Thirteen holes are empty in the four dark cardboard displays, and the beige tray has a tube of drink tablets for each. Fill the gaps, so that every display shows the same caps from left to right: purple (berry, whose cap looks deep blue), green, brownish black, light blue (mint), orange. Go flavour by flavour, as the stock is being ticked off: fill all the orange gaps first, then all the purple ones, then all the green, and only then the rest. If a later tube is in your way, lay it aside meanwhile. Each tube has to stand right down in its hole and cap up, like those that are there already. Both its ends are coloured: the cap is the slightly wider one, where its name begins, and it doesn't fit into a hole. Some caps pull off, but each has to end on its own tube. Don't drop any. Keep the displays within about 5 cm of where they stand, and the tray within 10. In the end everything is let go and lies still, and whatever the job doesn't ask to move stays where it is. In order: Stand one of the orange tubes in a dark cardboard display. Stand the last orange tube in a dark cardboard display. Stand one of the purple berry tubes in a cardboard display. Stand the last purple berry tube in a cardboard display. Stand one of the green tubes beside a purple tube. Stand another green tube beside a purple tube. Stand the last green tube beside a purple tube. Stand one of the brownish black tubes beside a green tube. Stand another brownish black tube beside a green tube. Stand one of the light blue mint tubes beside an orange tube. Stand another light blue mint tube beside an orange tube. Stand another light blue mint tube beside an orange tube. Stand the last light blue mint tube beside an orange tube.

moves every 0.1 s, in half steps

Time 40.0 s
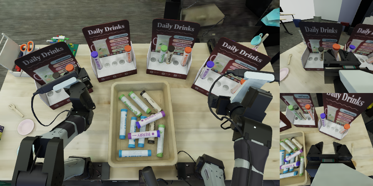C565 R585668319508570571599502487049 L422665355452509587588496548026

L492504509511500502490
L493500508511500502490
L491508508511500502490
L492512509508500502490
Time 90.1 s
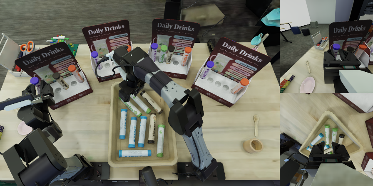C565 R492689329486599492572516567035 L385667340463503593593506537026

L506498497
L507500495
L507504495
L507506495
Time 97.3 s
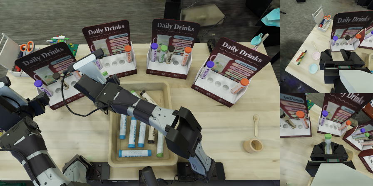C565 R466673344489564576589472536027 L391659317464559573590502543049

R490368522562516540490 L515530458471494479500
R502366524558510547490 L512528468479494484500
R506364526554504550490 L508524474485496489500
R509372528550496554490 L506518482491496492500
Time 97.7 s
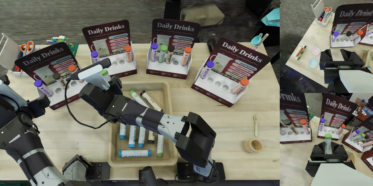C565 R467667343482548586592478532027 L392661314467566567590500544049

R507378532546490557490 L503514488492498493500
R504392533543484557490 L502510489494498494500
R502400540540482558490 L501508491496498495500
R498408536541480556490 L500506493
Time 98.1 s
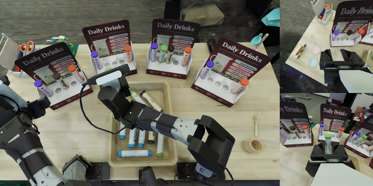C565 R471667346469534589593490536027 L392662313468568565589500545049

R493412528544480556490 L500504496
R486412529542480552490
R482408531541480549490
R468412551531482543490
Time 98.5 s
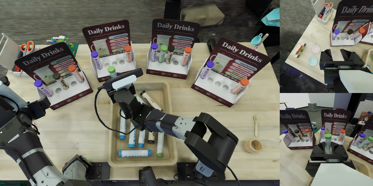C565 R471667350457519588590501544027 L392662312468569565589499545049

R461432560521484535490
R457456558513486526490
R457452554512490523490
R461440544517492523490
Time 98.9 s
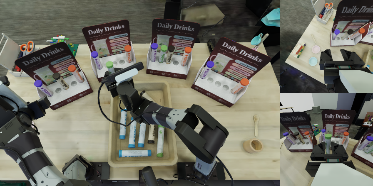C565 R467670357451517585587504549027 L392662312468569565589499545049

R467434541518496524490
R475436539519498523490
R481438537518500522490
R486436531516500521490
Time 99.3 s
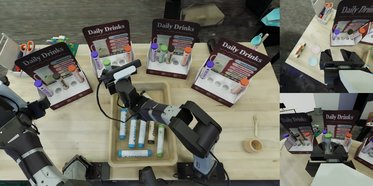C565 R463671361449516585586506551027 L392662312468569565589499545049

R486434531519500520490
R488434532520502521490
R484436535520502521490
R487440534520502518490
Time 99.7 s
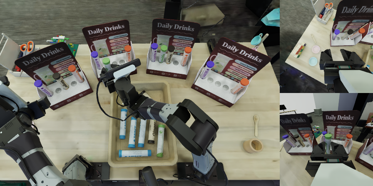C565 R462671363449514585586506551027 L392662312468569565589499545049

R490436529520502518490
R493432524520502518490
R495430520520502518490
R495432520518502517490
